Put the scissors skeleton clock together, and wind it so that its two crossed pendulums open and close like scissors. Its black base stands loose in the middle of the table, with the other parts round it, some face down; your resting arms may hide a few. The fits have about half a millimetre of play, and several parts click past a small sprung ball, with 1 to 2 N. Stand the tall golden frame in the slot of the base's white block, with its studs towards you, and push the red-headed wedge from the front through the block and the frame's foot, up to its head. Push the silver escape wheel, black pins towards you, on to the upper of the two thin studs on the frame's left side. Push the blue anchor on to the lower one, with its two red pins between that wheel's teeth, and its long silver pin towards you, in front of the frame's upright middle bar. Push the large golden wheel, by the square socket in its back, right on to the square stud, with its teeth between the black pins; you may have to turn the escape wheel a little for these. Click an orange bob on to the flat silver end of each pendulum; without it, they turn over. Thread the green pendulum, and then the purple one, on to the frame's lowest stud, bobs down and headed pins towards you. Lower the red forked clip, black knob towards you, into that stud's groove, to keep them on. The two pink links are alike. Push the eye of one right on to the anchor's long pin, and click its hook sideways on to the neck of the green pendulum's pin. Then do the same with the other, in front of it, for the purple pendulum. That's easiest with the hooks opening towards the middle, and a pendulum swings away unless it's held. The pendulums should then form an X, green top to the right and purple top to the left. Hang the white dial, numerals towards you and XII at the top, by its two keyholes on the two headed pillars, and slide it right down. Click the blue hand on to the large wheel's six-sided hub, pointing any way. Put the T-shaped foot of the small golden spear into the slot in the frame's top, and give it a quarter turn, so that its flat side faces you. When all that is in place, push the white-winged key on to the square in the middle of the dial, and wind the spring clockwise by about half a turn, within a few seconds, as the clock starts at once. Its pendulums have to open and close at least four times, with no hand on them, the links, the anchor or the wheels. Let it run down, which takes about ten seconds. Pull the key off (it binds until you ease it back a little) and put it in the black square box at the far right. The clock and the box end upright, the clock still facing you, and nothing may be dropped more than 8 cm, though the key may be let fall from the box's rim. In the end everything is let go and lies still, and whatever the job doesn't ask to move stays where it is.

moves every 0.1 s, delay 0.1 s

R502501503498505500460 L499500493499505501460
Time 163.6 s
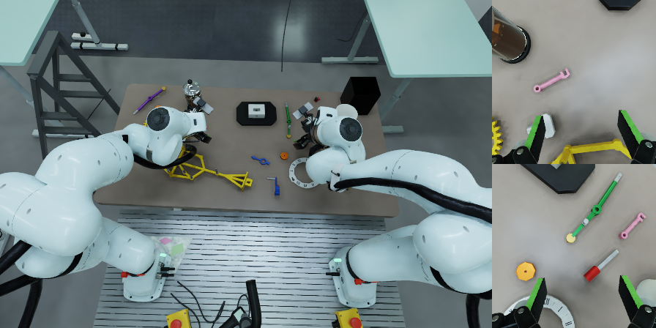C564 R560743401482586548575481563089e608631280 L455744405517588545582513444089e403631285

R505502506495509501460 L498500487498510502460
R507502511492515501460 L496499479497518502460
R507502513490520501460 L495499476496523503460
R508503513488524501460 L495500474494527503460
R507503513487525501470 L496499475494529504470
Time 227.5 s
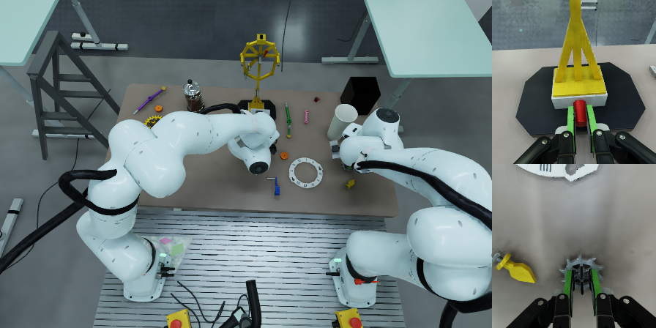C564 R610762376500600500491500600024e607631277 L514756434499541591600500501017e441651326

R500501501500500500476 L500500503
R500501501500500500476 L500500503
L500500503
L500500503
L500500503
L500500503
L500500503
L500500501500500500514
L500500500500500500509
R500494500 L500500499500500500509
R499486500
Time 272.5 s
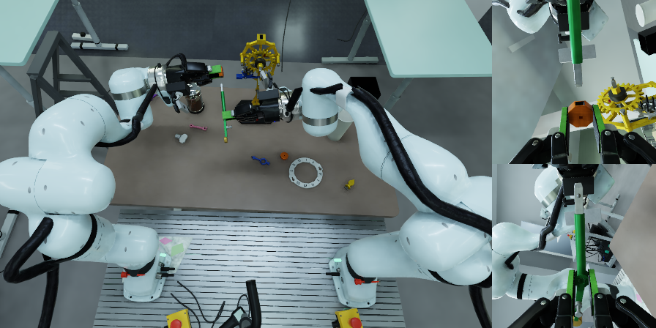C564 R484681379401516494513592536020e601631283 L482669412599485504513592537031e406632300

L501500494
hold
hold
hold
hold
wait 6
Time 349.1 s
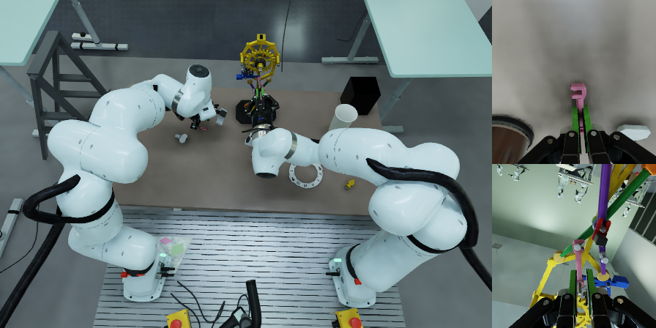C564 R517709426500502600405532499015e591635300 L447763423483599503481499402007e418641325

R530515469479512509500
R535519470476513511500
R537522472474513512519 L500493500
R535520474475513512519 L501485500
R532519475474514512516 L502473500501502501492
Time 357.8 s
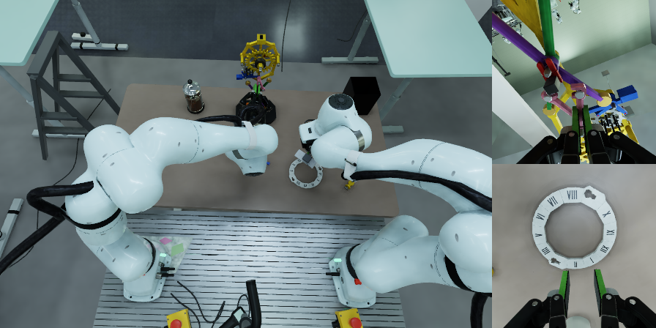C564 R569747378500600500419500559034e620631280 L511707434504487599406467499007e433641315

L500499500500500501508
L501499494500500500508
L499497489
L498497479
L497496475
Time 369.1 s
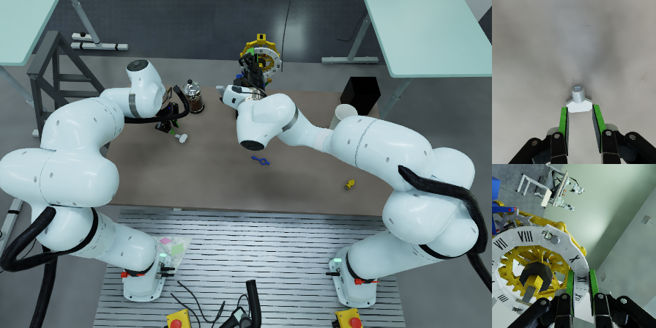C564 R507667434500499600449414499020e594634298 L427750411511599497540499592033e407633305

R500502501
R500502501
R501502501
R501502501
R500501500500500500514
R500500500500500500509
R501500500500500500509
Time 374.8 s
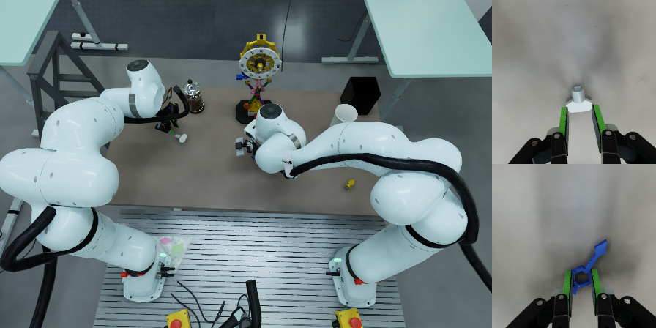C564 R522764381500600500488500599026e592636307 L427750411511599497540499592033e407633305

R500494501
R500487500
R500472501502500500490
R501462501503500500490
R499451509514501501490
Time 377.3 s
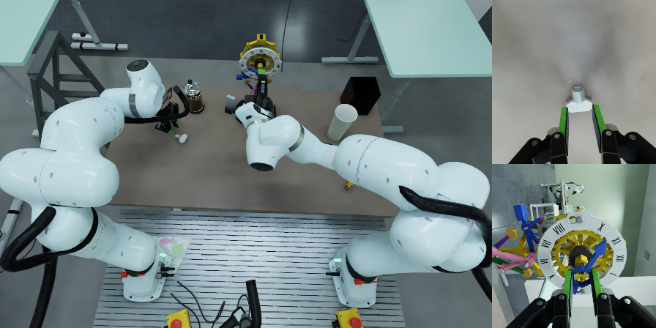C564 R514680423501500600500400500026e595632289 L427750411511599497540499592033e407633305

hold
R500499501500500499490
R500500504
R500500507
R500500509
R500499507
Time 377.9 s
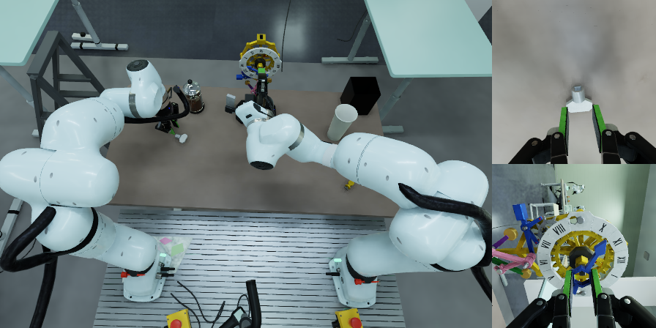C564 R515680426501500600500400500026e595632290 L427750411511599497540499592033e407633305

R499499506
R499500507
R499500508
R500499508
R499499507
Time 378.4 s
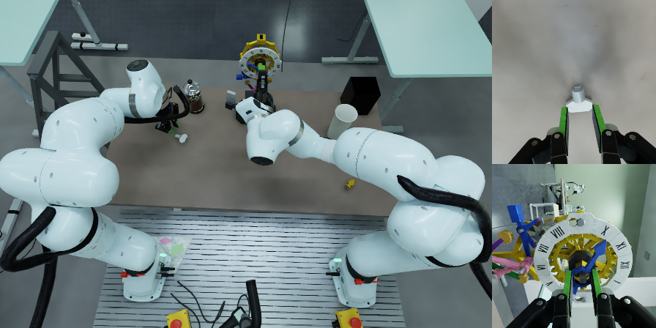C564 R514680429501500600500400500026e595633293 L427750411511599497540499592033e407633305

R499500506
R499500507
R500500508
R500500507
R500500506
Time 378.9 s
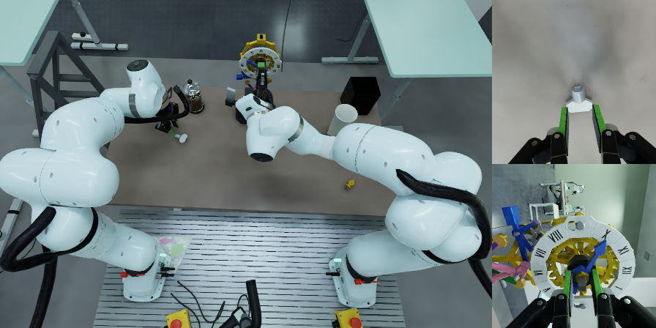C564 R514680432501500600500400500026e595633296 L427750411511599497540499592033e407633305

R500500504
R500500503
R500500502
hold
hold
R500500501500500499514
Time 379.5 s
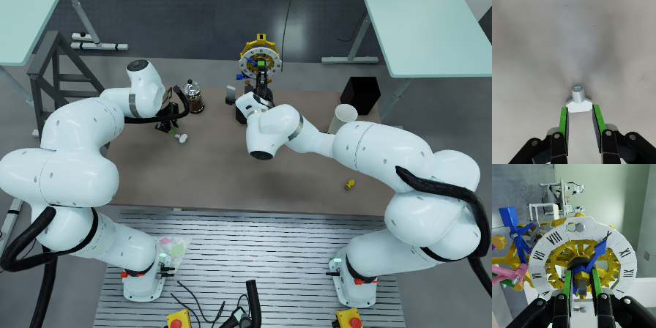C564 R514680433501500600500400500026e595633297 L427750411511599497540499592033e407633305

R500501500500500500509
R500501500500500500509
hold
R500499493
R500499486
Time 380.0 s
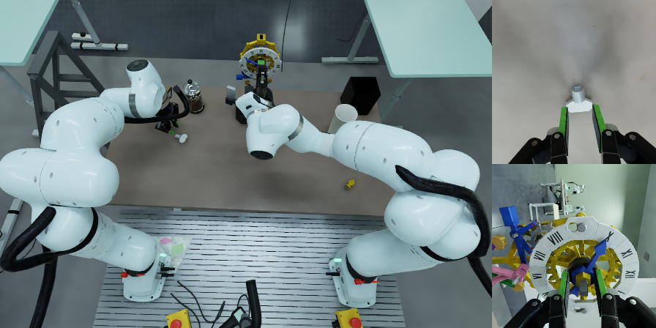C564 R514680433500500600499400500035e595633295 L427750411511599497540499592033e407633305

R502500475
R504501470500501501500
R514505469497506504500
R523509471494510506500
R537514472490515510500
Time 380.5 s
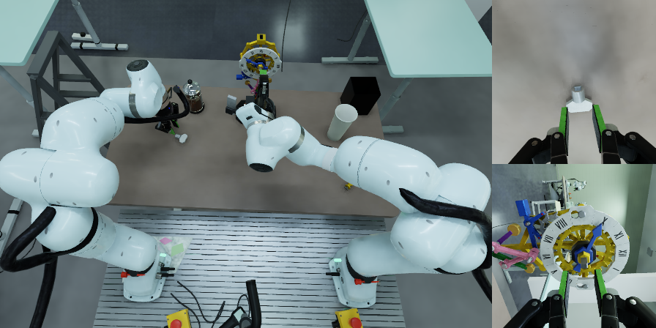C564 R518682420507504600504400504035e596632285 L427750411511599497540499592033e407633305

R548519472487518513500
R553521472485522515500
R550521472485522515500
R547520474485523515500
R545519475484522515500
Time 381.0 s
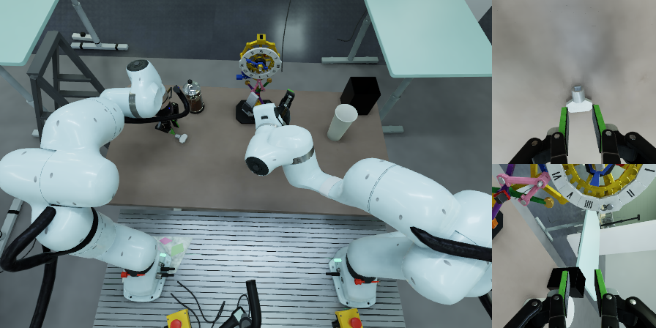C564 R543693406538534586537409520035e599632272 L427750411511599497540499592033e407633305

R542518476484522515500
R541517476484522516500
R540517477484522516500
R538516477484522516500
R537516477484522516500
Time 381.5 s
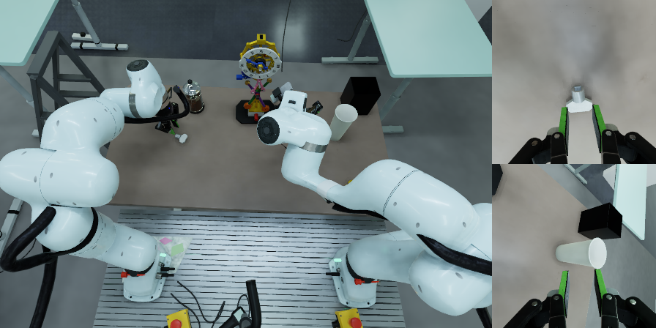C564 R564702394551567553570431520035e602632267 L427750411511599497540499592033e407633305

R536516477484521516500
R536515478485521516500
R536515477485521516500
R535515477484522516500
R536515478484522517500
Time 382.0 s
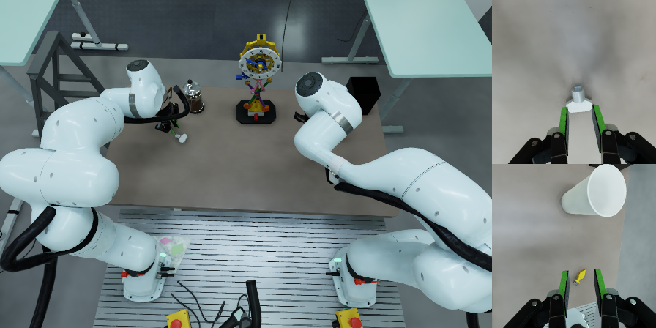C564 R583710383540591512591459501035e606632268 L427750411511599497540499592033e407633305

R536515479484521517500
R535516479485521517500
R536518478485521516500
R536519478484521516500
R536523478484521517500
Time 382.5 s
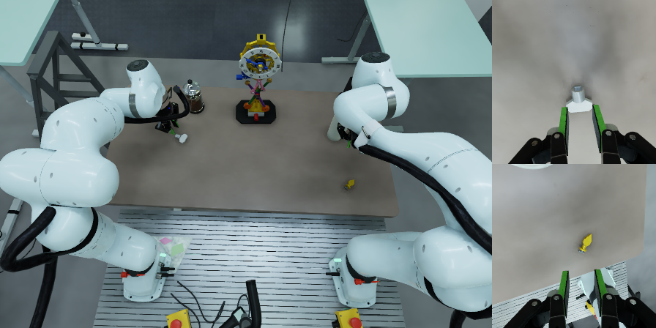C564 R603719371509597476594484470035e609631272 L427750411511599497540499592033e407633305

R534527480485521517500
R527531484487519515500
R519533487489516513500
R508538494490514511500
R502542497490514511500
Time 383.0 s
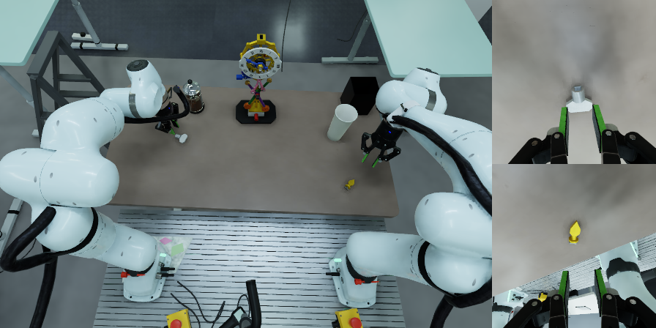C564 R616735363473587458581497441035e613631285 L427750411511599497540499592033e407633305

R497542500491512510500
R496537499493510509500
R492525496496506505500
R490518492499503502500
R492509494
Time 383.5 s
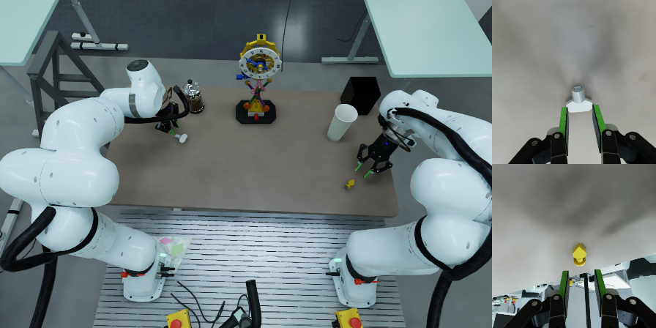C564 R614752362456578454572499430035e615632298 L427750411511599497540499592033e407633305

R496502497
R499498500
R499498499
R498499498
R498499499
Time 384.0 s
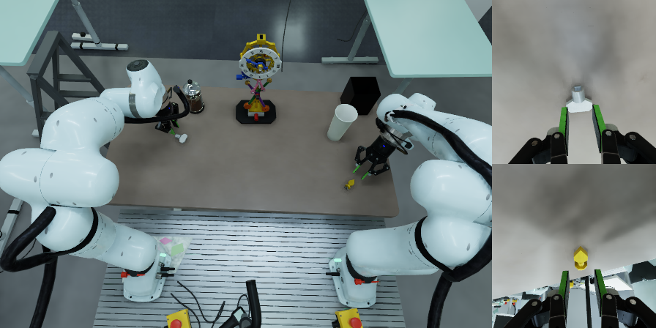C564 R613753361456578455571499430035e615632298 L427750411511599497540499592033e407633305

hold
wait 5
R494509494500500499500 L503512499499499499500
R489518488501500498500 L506523498498499497500
R487523487 L507529499498499498500
R490519490 L505524501
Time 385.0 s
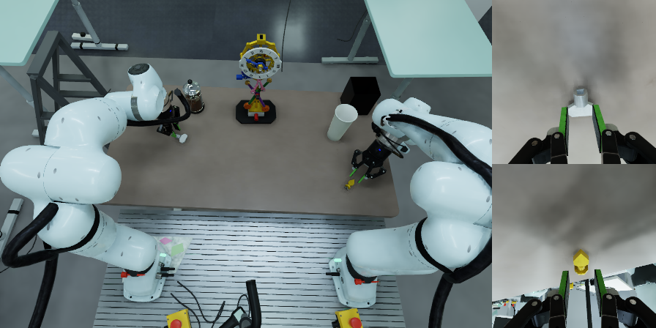C564 R609758358458579455571499430035e615632297 L428757410513599494538500592033e408634308

R495511495 L504513501
R497508497 L503509500
R498506499 L501506500
R499505499 L501505501
R499503500500500500465 L501503501501500499466
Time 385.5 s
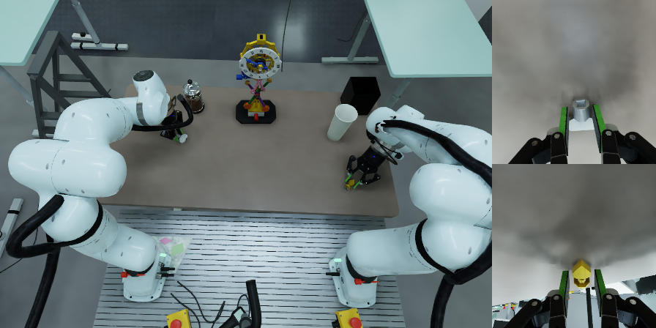C564 R607762355457579456571499430035e614632296 L429761410513599494538500592033e409635311

R500502500500500500465 L501502501500500499466
R500501501500500500468 L501502500500500500469
R500501501500500500478 L501501501500500500480
R500501501500500500478 L501501501500500500480
R500501501500500500478 L500501501500500500480
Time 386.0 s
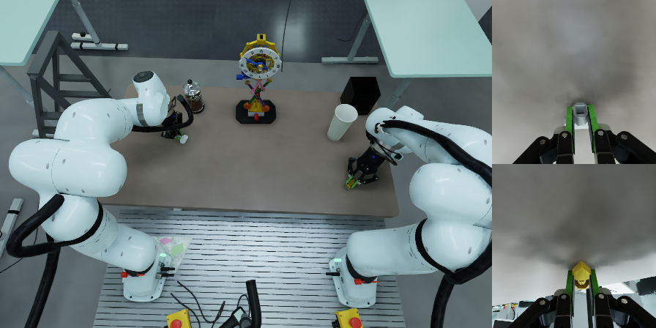C564 R607762356457579456571499430021e614632295 L429762410513599495538500592019e409635312

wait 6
R500494500
R500487500
R499473500500499501490
R499464500501498501490
R491456504506495503490
R482452507510491504490
R471447510513488506490
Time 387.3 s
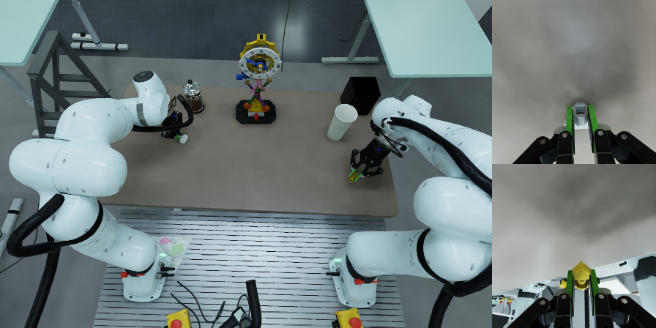C564 R603744358457581459576508435021e613631285 L429762410513599495538500592019e409635312

R467447513515486507490
R466447515517485508490
R466447514518484508490
R466446514519482509490
R467448514520481509490
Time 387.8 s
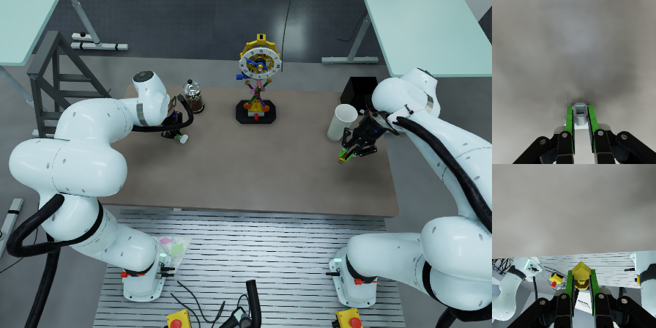C564 R585717367456586474588535468021e613632270 L429762410513599495538500592019e409635312

R468448514520481510490
R467448514521481510490
R468450517521481510490
R467453520521481510490
R467458525521481510490
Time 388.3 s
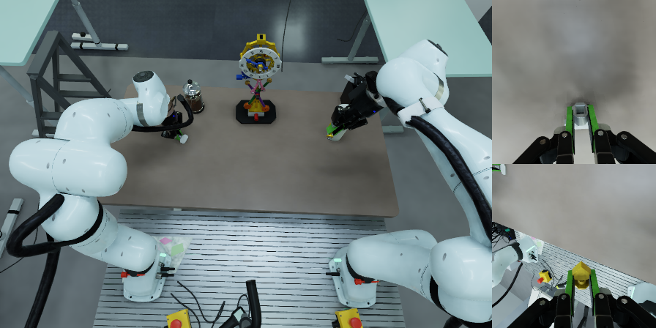C564 R568690377447585491583553517021e615632265 L429762410513599495538500592019e409635312

R467460530521481510490
R466464534521481510490
R465465537521481510490
R466468540521481510490
R465469542521480510490
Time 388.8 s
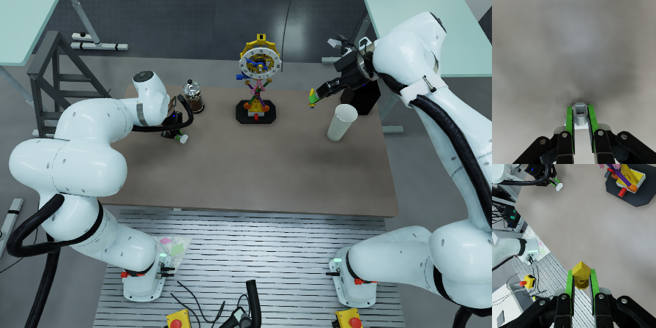C564 R550672395434575503559548565021e614631276 L429762410513599495538500592019e409635312

R465470545521480510490
R465470546521481510490
R465471547520482510490
R465472548519482509490
R465473547517483508490
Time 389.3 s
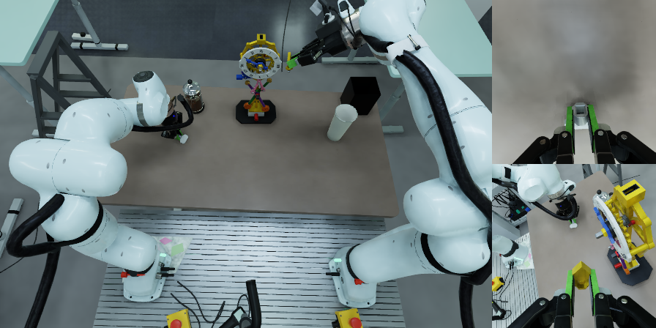C564 R531658420421562505525524594021e607633299 L429762410513599495538500592019e409635312

R466472547516485508490
R471475540514487507490
R476477535511489505490
R482482525507493503490
R486485519505495502490
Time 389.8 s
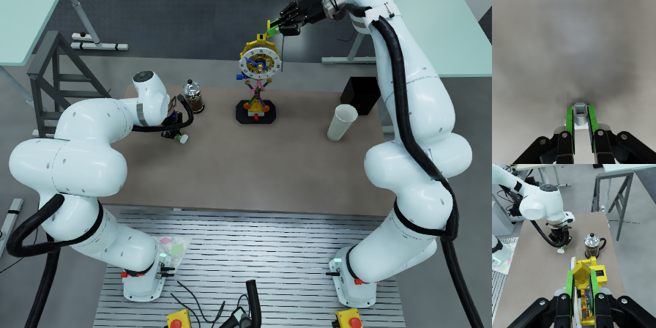C564 R516648440415552501503503600021e598643324 L429762410513599495538500592019e409635312

R492496510503497501490
R495504507503497501490
R499511503
R500511500
R502505498
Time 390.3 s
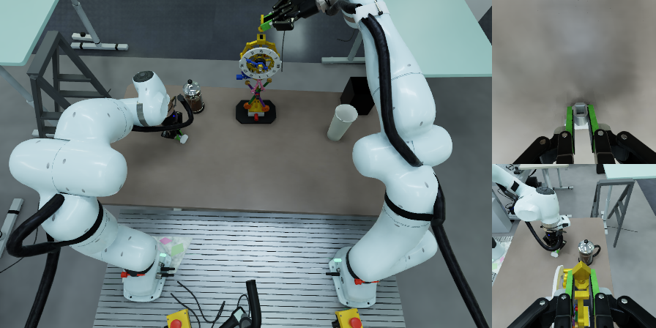C564 R514651445414551500499499600021e596649331 L429762410513599495538500592019e409635312

R501499497
R501497498
R501498498
R501498498
R501498498
R501498499
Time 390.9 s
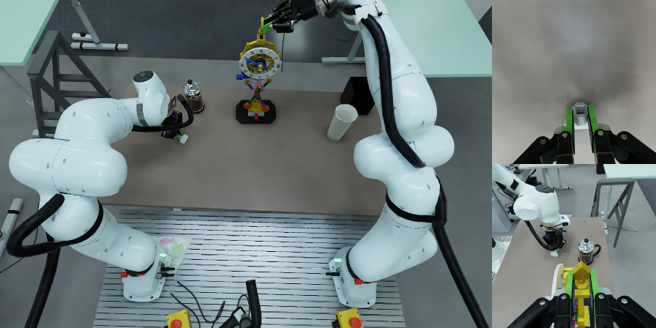C564 R514651444414551500500499600021e596648330 L429762410513599495538500592019e409635312

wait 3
R500502499
R500504499500500501490
R500506499
R500506500
R500504500
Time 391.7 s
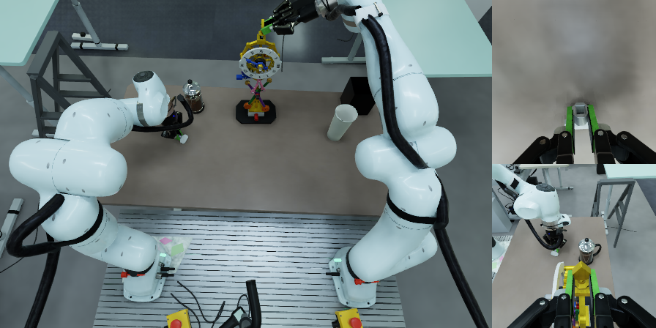C564 R514654444414550500499499600021e596647329 L429762410513599495538500592019e409635312

R499504500
R500506500
R500506500
R501504501
R500502500
